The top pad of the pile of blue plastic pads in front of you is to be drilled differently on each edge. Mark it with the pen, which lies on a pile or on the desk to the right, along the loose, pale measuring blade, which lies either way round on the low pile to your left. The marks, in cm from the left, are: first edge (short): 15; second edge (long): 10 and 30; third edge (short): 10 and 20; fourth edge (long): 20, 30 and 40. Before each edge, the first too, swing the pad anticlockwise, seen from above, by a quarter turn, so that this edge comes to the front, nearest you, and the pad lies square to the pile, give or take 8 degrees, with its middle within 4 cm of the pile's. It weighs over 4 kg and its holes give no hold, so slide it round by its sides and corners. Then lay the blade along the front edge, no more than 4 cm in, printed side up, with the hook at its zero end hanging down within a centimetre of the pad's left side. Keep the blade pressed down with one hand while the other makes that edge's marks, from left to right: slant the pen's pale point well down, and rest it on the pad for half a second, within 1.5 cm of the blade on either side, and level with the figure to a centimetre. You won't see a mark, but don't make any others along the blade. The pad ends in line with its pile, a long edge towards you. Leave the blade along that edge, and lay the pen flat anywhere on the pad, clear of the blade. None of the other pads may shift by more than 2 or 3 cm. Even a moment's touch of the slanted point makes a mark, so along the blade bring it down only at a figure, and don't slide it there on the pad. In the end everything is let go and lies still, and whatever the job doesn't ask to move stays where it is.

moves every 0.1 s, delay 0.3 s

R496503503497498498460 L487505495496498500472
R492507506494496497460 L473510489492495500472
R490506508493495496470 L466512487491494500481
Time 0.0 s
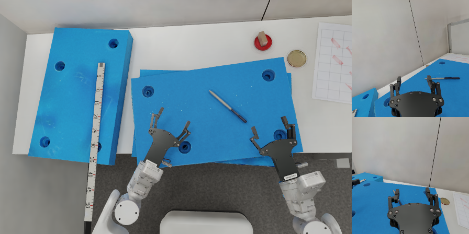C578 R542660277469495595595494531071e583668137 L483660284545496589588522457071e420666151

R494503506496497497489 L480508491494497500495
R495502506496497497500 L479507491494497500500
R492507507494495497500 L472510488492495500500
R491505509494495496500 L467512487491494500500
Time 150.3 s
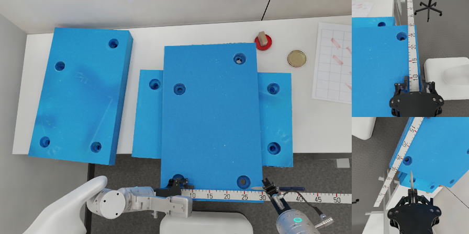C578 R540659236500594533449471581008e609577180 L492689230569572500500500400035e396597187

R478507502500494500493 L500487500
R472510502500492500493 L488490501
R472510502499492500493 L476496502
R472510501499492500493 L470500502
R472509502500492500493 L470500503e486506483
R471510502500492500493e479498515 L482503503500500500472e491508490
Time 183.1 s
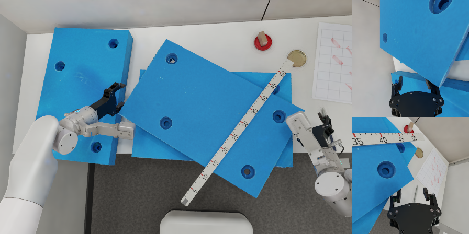C578 R579690285510569571572445542060e615613177 L436690306538571560486568428062e407607196

R484493525503488499500 L517498474492496493500e482496486
R483493525503488499500 L518498474493497493500
R482494525502487499500 L520499473492497493500
R481494524502487498500 L520499473492497494500
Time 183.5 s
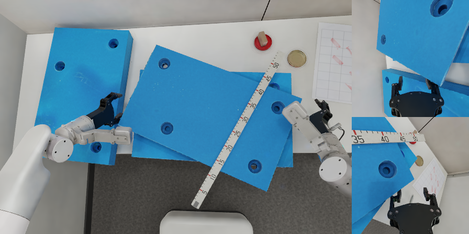C578 R579690294504568573563441551060e611611181 L435691297537575555498560420062e400605191

R481494524503488498500 L521499473492498495500
R480495524503488499500 L522499473492498495500
R479495523502487499500 L522499474492498496500
R479496522502487499500 L523499474492498497500
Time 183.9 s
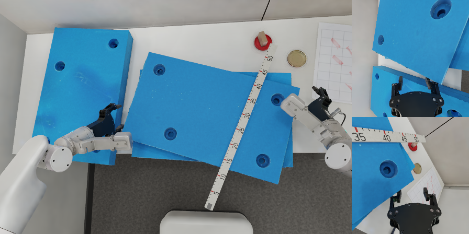C578 R579689302498567574553438558061e608610186 L435691289536578551507552415062e395603187

R478496522502488499500 L523499474492498497500
R477497522502488498500 L524499473492498497500
R477497520502488498500 L523499475493498497500
R477499517502489499500 L522499478494499497500
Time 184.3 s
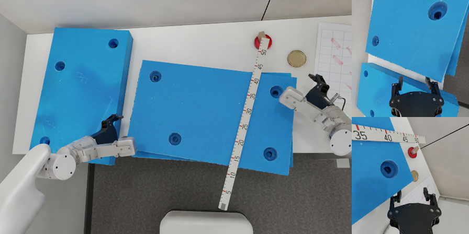C578 R578689311490566575541434563061e602611191 L438692280534583545515543411062e392601184

R479500512501492500500 L520498483495499498500
R485501505500495501500 L513497491497500498500
R490501501500497501500 L508497497
R493501499 L505497500500501499500
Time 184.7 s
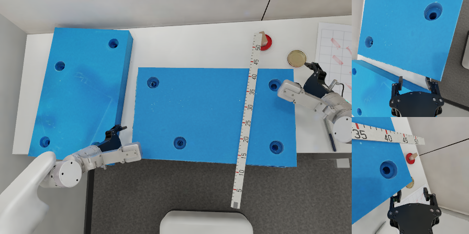C578 R577688319485564575530431566061e595612196 L441693272531586540522534409062e390599182

R495501499500499500500 L502497501
R498501499 L500498501
R500501499 L498498502501500500500
R502501499500500500500 L496499502
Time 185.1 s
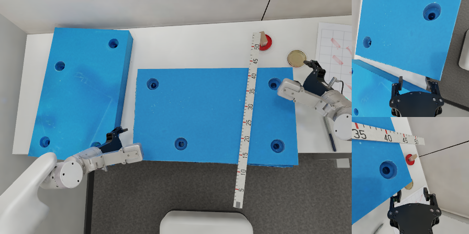C578 R576688320484564575529431566061e593613197 L441693270531587538522533408062e390599182

R502501500 L497499501
L498499501
hold
hold
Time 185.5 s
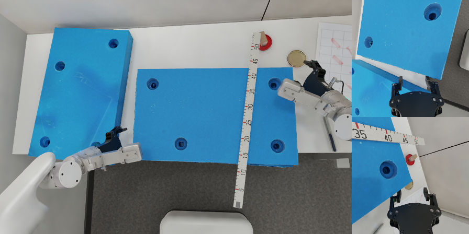C578 R576688320483564575529431566061e593613196 L441692271532587539522533408062e390599181

hold
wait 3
R504484499499505505500 L499480499501492497480
R508467498497510511500 L499461499501485494480
R514469493499511511467 L516469497501486493487
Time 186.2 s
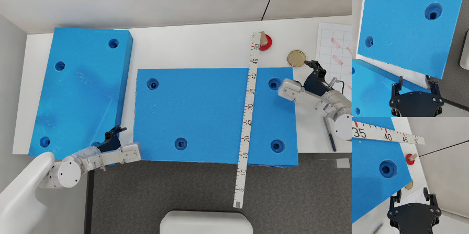C578 R577688320484564575529431566061e594613196 L441692271531587539522533408062e390598181

R517484487500509509467 L531487495501489494500
R517496483498507509478 L535497490500491495500
R518499482498508508495 L536500490500491495500
R519504479498508508500 L537501490500491495500
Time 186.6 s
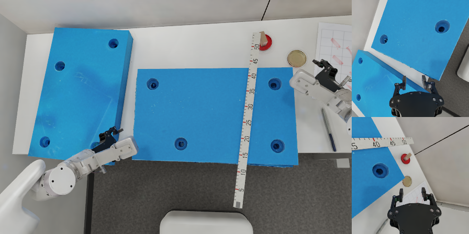C578 R580680317485564575545437563042e600609193 L443681271530584546542532415043e387597177

R519507477498508508500 L538502489500491495500
R514505486499505505500 L525502492500495496500e503514504
R513504486499505505500 L526503491499496496500e505515505
R515504481499507507500 L531502491500491496500
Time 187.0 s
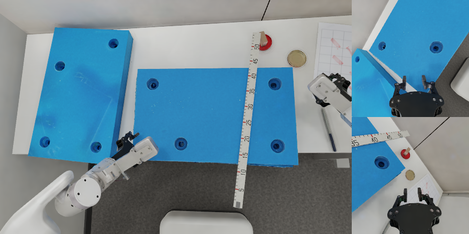C578 R586680310485565575560446559029e608609186 L457681268528581551557529423043e388600179

R521507477498508508500 L540502489500491495500
R514505485499505505500 L526502491499495497500
R513504485499505505500 L525502492499495497500
R514505481499506507500 L531501492500491495500
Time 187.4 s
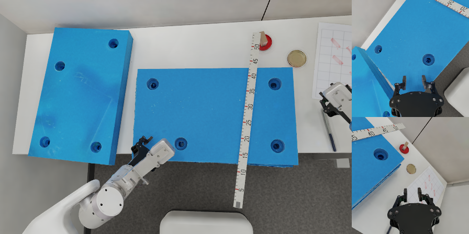C578 R592682303485565575569453554029e613609179 L468681265526579555567526431043e391606182

R521507478498508508500 L540502488500492494500
R514504485499505505500 L526502491500496497500
R512506488499505504500 L526501492500495497500
R511509486499507507500 L532501492500491495500
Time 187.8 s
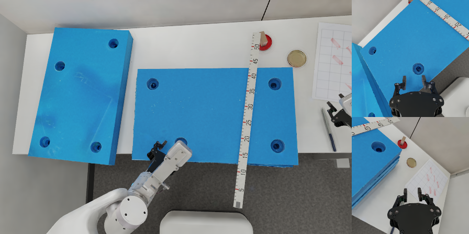C578 R598685295486565575578461549029e618610173 L479681262524578558576522439043e396611187

R515512482498508508500 L540502488500491494500e527526514
R510508487498505505500 L526502491499495497500e518520507
R508510492499505505500 L527502491499495496500
R506515493499506507500 L531501493500491495500
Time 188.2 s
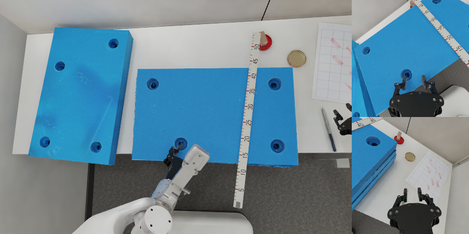C578 R603688290486565575585469542029e621610168 L491681260521576562584519449043e403617192

R509521490498507507500 L539502488499491494500
R507513493499505504500 L525502492499494497500
R504516496499505505500 L525502492500494497500
R502522499498507507500 L530501492500491495500
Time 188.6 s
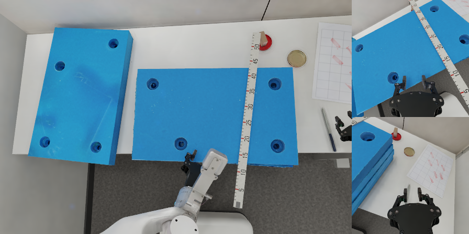C578 R605693286486565575591478536029e622612166 L502681257519574564590513459043e413624196

R502527498497507507500 L537502489499492495500e536506511
R500518499499505505500 L525501493500494497500e526497509
R500516499499504504500 L520499495501496498500
R500515500499504504500 L518500495500495497500
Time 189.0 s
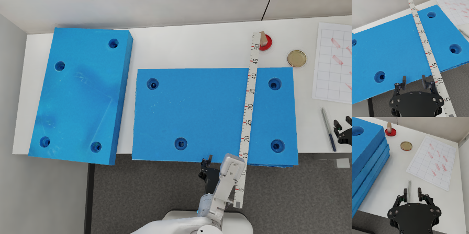C578 R607702284487565575596489526029e620615166 L515682253515573566596507472043e426629199

R499514500499503504500 L518501494499496497500
R499511500499503503500 L514502495499497498500e518481510
R500509500500502502500 L511499498501497499500e516479510
R500507500500502502500 L509498499
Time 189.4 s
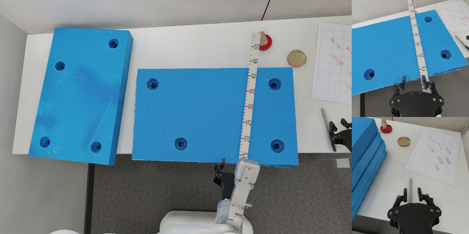C578 R607708284488566574597494522029e619618168 L522681252513572568597504478043e434629202

R500506500 L508500498500498500500
R499505501500501502500 L507501498e512489505
R500505501500502502500 L508499498500498499500
R500506500499502502500 L508499498
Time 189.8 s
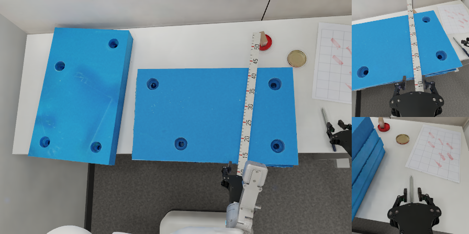C578 R607711284488566574598497519029e618620169 L526682251512572568598502482043e440623205

R499503500 L505500498
L502500499e505489503
Le504489503
hold
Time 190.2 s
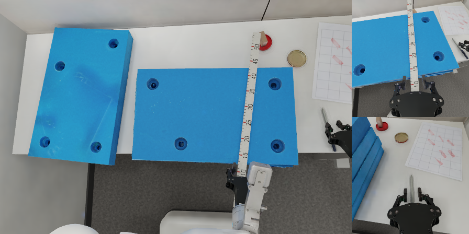C578 R607714284488566574599500517029e617622170 L529682250511572568599500484043e444620206

hold
hold
hold
hold
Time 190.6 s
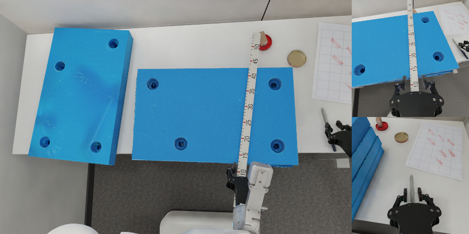C578 R607714284488566574599500517029e616622170 L529682250510572568599501484043e445618206

hold
R500512499500501500500 L501512500
R500524499500502500500 L501524500
R499522498 L500521498
R499513498 L500512498e506496501
R501507499 L500506499e506491502
R500507499 L499504501
R500505500 L500503501
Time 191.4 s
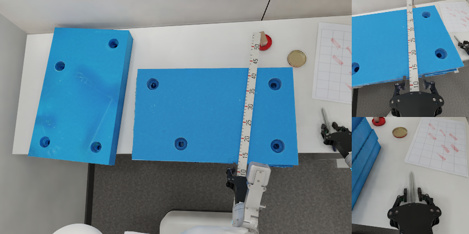C578 R607720284489566575599500515029e614626172 L530689249511573568599500484043e446620206

R500504498
R499504497499500500472 L500501499500499500460
R500504497499500500472 L500501499500499500460
R499503497500500500484 L500501499500500500471
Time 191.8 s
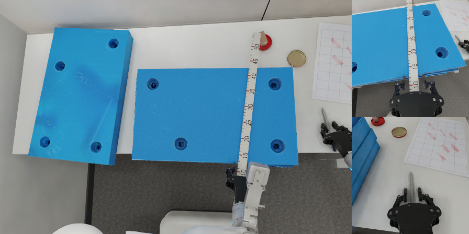C578 R607721284489565575599500515029e613626172 L530690250510572568599501484043e447619206

R499502498500500500493 L500501499500500500477
R499502498499499500493 L500501499500500500477
R500502498499499500493 L500501499500500500477
R500502499
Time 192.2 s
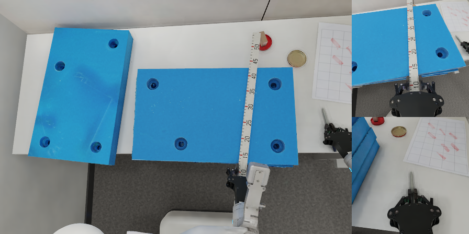C578 R607721284489565575599500514008e613627172 L530690250510572569599501485024e448619206

R501502499
R501502499
R501502499
R500496499 L500495499
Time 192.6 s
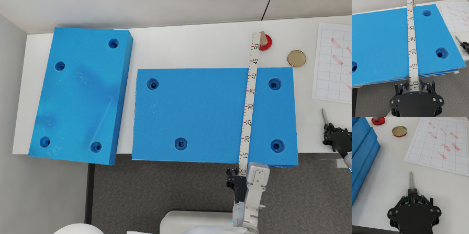C578 R607721284488565575599501515008e613626172 L530690250510572569599500485024e448619206

R500489499 L500489500
R501476500 L500478501e499479505
R502465502 L500470503e499473505
R502460503 L493478506502506500490
R502458503 L486491505501512500490
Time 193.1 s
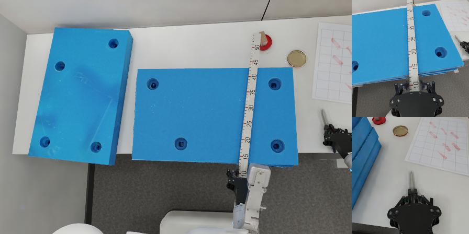C578 R606718283488567574599501515008e616624170 L529687249510573567599500485024e446616207

R502471503 L485498505501508500490
R502471503501495496493 L487498505501506500490e482484500
R500466501500490492493 L487498503500509500490e479481499
R502465504501491493493 L485497506501508501490
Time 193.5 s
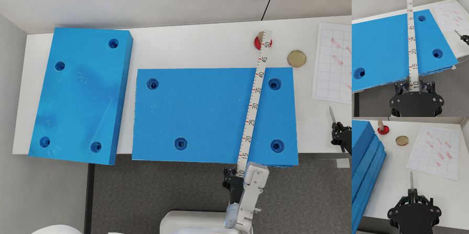C578 R607705283489566574599500515008e620617166 L526682250517572567597500475024e439609208

R502465503500491493493 L485497505501509501490
R501463501499489492493 L485498504500510500490
R501464504500490493493 L484498505501508500490
R501464504500490493493 L485498505501508500490
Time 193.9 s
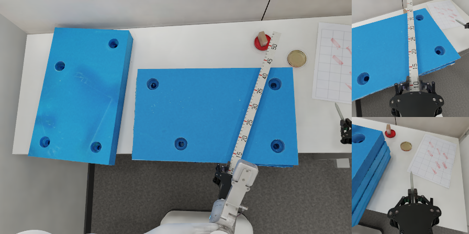C578 R607695283486569571596491527008e622612164 L522682251525572564593500464024e432605207

R499462502500488492493 L484498504500510500490
R500466503501491494493 L485497505500508500490
R496467502500490493493 L483498505501509501490
R492466499499487490493 L482498505501512500490
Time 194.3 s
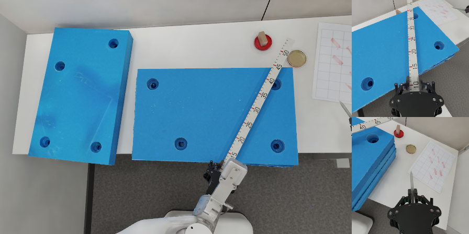C578 R606680283482573566587480545008e623606163 L516682251536572559586500449024e421601204

R493473502501491494493 L485498505500506500490
R490477500501491494493 L485497506500507501490
R484477496499487490493 L484498504501512500490
R475473497499484489493 L476498509501512500490
